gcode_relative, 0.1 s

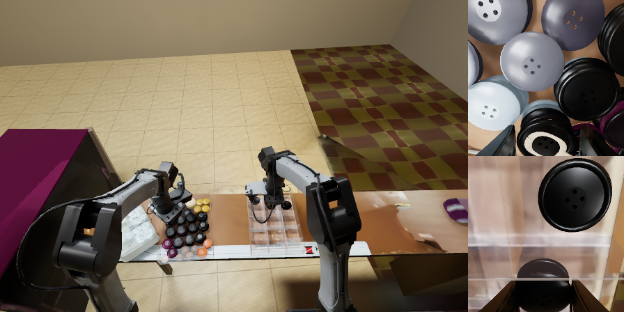R 384 -163 33, -2 -1 -100, 100 0 -2, 35. L 320 209 38, -2 -1 -100, -63 -77 2, 42. Camera -53 -2 815, 65 -3 -76, -3 -100 1

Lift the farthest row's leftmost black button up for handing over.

T1 G91 G1 X-0.5 Y0.0 Z-0.3 A0.0 B0.0 C0.0 S32.0
T2 G91 G1 X0.4 Y-1.5 Z0.1 A-0.4 B-0.1 C0.1 S41.6
